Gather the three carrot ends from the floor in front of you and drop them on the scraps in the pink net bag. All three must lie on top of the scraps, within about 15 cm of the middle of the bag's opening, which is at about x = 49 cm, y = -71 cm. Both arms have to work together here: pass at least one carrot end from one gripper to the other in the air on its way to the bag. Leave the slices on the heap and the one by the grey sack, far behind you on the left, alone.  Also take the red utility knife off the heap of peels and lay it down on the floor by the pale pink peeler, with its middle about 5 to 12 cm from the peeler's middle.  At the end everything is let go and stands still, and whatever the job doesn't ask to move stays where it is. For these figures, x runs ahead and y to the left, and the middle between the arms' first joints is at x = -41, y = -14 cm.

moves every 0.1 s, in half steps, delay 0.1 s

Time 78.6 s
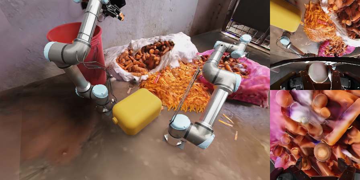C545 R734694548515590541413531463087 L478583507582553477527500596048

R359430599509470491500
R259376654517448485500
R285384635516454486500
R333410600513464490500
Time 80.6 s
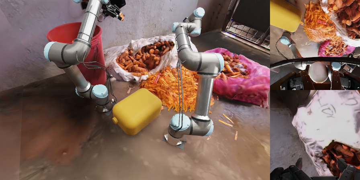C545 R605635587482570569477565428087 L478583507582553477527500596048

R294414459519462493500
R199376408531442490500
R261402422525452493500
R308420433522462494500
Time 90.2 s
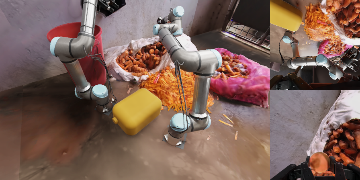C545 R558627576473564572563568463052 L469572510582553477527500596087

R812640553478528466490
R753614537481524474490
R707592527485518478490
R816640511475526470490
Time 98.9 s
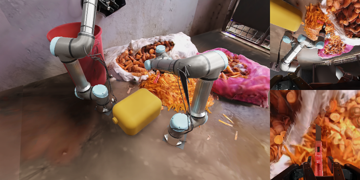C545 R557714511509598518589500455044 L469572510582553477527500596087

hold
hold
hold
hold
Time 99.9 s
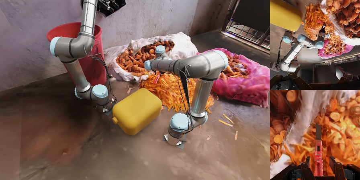C545 R556714510509598518589500455052 L469572510582553477527500596087

R500510500
R499512498
R499512498
R499512498
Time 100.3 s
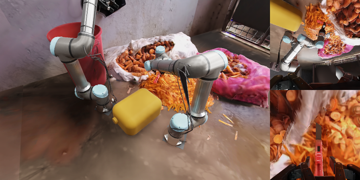C545 R556715511509598518589500455052 L469572510582553477527500596087

R499510498
R499510498498498501500
R499510498
R499510498
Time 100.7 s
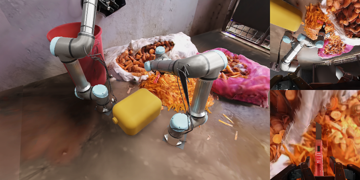C545 R556716510509598518590500455052 L469572510582553477527500596087

R499510498
R499510498
R499510498
R499510498
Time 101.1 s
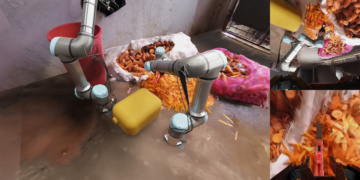C545 R556717510509598518590500456052 L469572510582553477527500596087

R500510500
R500510500
R500510500500498500500
R499510498
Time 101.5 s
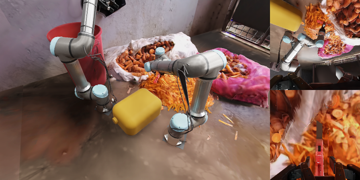C545 R556718510509598518590500456052 L469572510582553477527500596087

R499510498
R499510498
R499510498
R499510498
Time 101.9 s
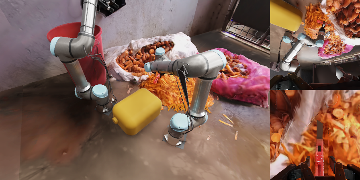C545 R556719510508598518590500457052 L469572510582553477527500596087

R499510498
R499510498
R500510500
R500510500
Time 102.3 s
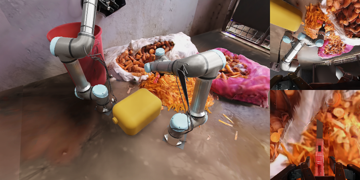C545 R556720510508598518590500457052 L469572510582553477527500596087

R500510500
R500508500
R500506500
R500506500500498500460
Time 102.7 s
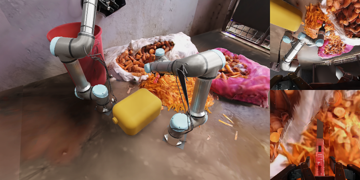C545 R556721510508598518590500457052 L469572510582553477527500596087

R500504500500498500460
R499504498500498500460
hold
R499500498500500500463
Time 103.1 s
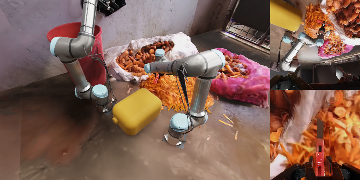C545 R556721511508598518590500457031 L469572510582553477527500596087

R500500500500500500475
R500500500500500500476
R500500500500500500476
R497476499
R497454499
R487418495
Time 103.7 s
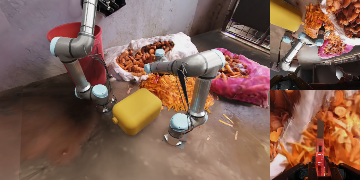C545 R556721510508598518591500458024 L469572510582553477527500596087

R475386494
R467388491498498501490
R460398490498496501490
R469426490
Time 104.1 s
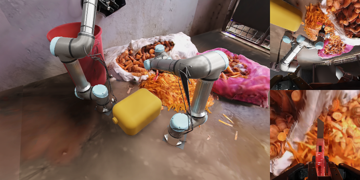C545 R554710510508598518591500458024 L469572510582553477527500596087

R477452493
R488472497
R493484499
R496490500
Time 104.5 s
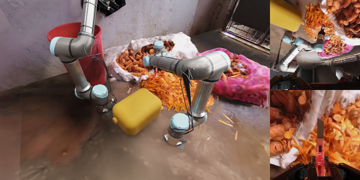C545 R551704508508598517591500459024 L469572510582553477527500596087

R498494501
hold
hold
hold
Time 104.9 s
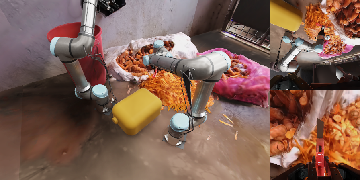C545 R550703508508598517591500459024 L469572510582553477527500596087

hold
R475512503498498501490
R408536501495490503490
R311572491489480505490
R207612469484470508490
R243600470485474507490
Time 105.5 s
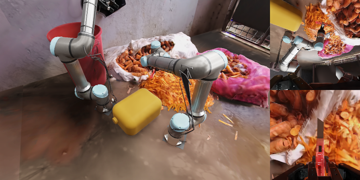C545 R544705509507598516592500461024 L469572510582553477527500596087

R306576471489480505490
R268598443486476504490
R216624403482470504490
R256610411486474502490
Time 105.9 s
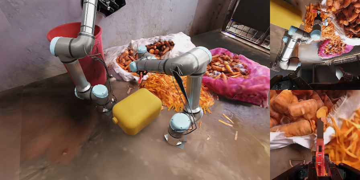C545 R511718504502599511596501472024 L469572510582553477527500596087

R316584427487480501490
R305594403487478501490
R302600387487476500490
R337584402489480501490
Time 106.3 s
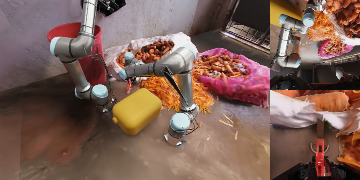C545 R483730494500600505598501482024 L469572510582553477527500596087

R363574409491484500490
R412550439493490499490
R447532463496494500490
R473518480
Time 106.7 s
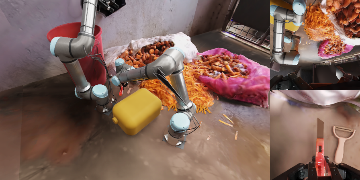C545 R466738483500600501599500490024 L469572510582553477527500596087

R486510489
R495506494
R496504497
R499504498
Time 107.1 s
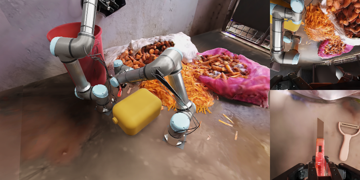C545 R463740482500600500600500491024 L469572510582553477527500596087

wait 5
R501504502
R501508502
R502512499
R502514499
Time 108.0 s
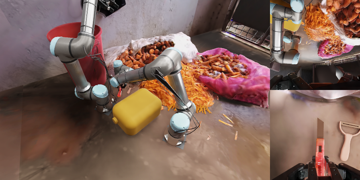C545 R463741481500600500600500491024 L469572510582553477527500596087

R502516499
R502514499
R500514500
R500512500
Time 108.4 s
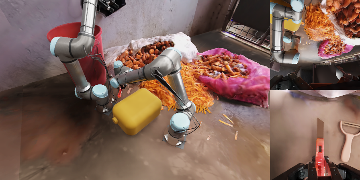C545 R463742481500600500600500491024 L469572510582553477527500596087

R501512502
R502510499
R502510499
R502510499
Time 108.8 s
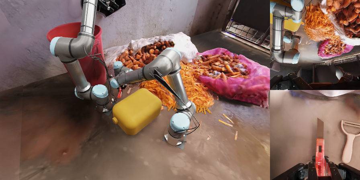C545 R463744481500600500600500491024 L469572510582553477527500596087

R502510499
R501508502
R501508502
R501508502
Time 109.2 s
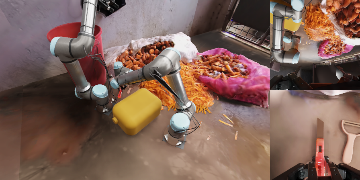C545 R463744481500600500600500491024 L469572510582553477527500596087

R500508500
R500508500
R502508499
R502508499
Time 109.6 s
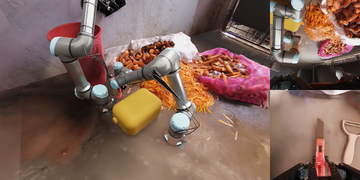C545 R463745481500600500600500491024 L469572510582553477527500596087

R502506499
hold
hold
hold
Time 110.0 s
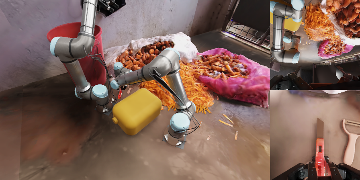C545 R463746481500600500600500491024 L469572510582553477527500596087

hold
R501500502500500500526
R501498502500500500526
R501498502500500500526
R500498500500500500526
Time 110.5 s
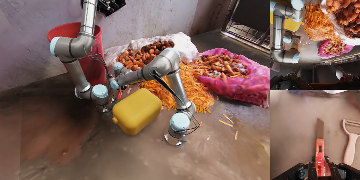C545 R463746481500600500600500491028 L469572510582553477527500596087

R500476500500500500540
R500456500500500500528
R506414504500500500525
R512380507500502500525
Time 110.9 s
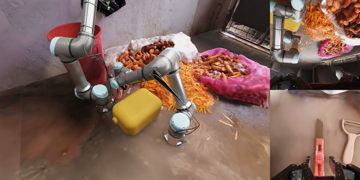C545 R463745481500600500600500491058 L469572510582553477527500596087

R538360515496510502511
R564350523495516503500
R585348531491526504500
R600348535487532506500
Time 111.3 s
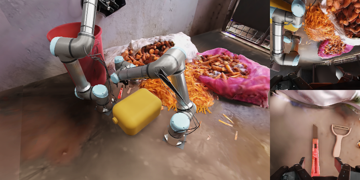C545 R467729483500600498599500488075 L469572510582553477527500596087

R579384527489526505500
R583386527489528505500
R587384530489530505500
R592376532487532506500
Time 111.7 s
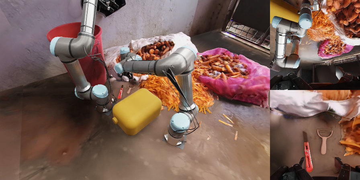C545 R478714487498600494597501476075 L469572510582553477527500596087

R597370534487534506500
R587384530487530506500
R574402525490526507500
R551432516494518505500
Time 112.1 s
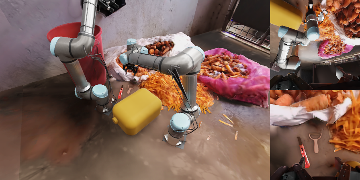C545 R489700491494599489593501463075 L469572510582553477527500596087

R531456510497512504500
R518474505498506501500
R508486503
R503490501
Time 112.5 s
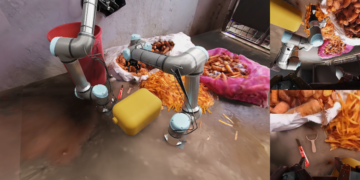C545 R494694492492599487591502458075 L469572510582553477527500596087

R502494499
R500496500
hold
hold
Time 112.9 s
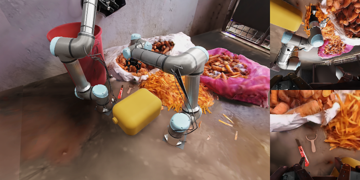C545 R494693492492599487590501457075 L469572510582553477527500596087

R505504497
R524516489500504500500
R551536476498506501500
R582560458496510502500
R614584436495514503500
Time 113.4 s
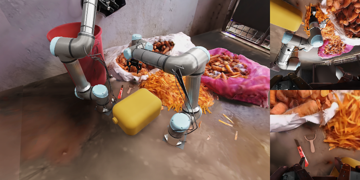C545 R497694491492599487590502456075 L469572510582553477527500596087

R643606414493516503500
R667624389493518503500
R684640366493520503500
R645610390495516503500
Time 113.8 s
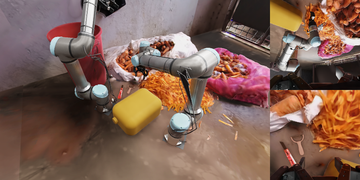C545 R513706482490598485587502451075 L469572510582553477527500596087

R649618375493516503500
R652622358493518503500
R662632336493520503500
R628606368495516503500
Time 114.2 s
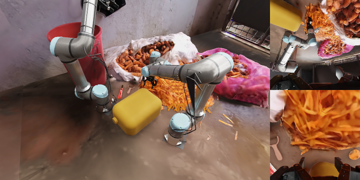C545 R529718469488598484584501445075 L469572510582553477527500596087

R624606358495516503500
R617600357495514503500
R610598358495514503500
R598588368495512503500
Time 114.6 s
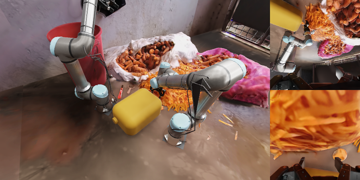C545 R547733450485597482579501439075 L469572510582553477527500596087

R575568396495510503500
R548546429496506502500
R529528458
R516516477
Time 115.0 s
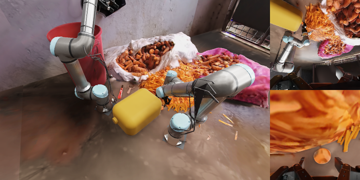C545 R557741437483597481576500435075 L469572510582553477527500596087

R507508488
R504506494
R503504496
hold
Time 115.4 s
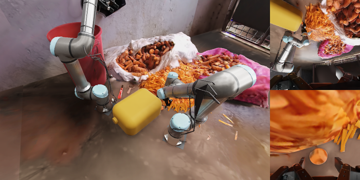C545 R558743435483597481576500435075 L469572510582553477527500596087

hold
hold
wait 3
R498502501501498497512
R496506500505496496512
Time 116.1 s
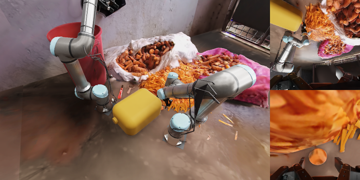C545 R559743434483597480576500435075 L469572510582553477527500596087

R496508500506494495512
R495512498506494495512
R496510500506494495500
R496510500506494495500
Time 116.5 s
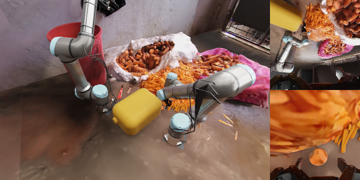C545 R558744434485597482577500436087 L469572510582553477527500596087

R497510499505496496500
R497508499505496497500
R497508499504496498500
R497508499
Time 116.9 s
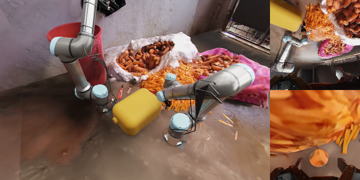C545 R558745434487598484578500438087 L469572510582553477527500596087

R497508499504496498500
R497508499
R497508499503496496500
R497508499503496496500
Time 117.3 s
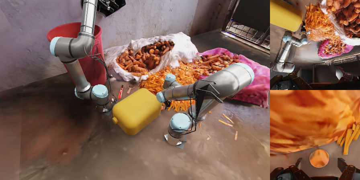C545 R557746434488598485579500439087 L469572510582553477527500596087

R497506499
R499506498
R499506498
R499506498
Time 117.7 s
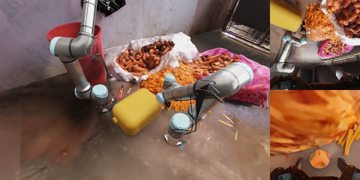C545 R557747434489598486580500440087 L469572510582553477527500596087

R499506498
R499504498
R500502500500500500460
R500502500500500500460
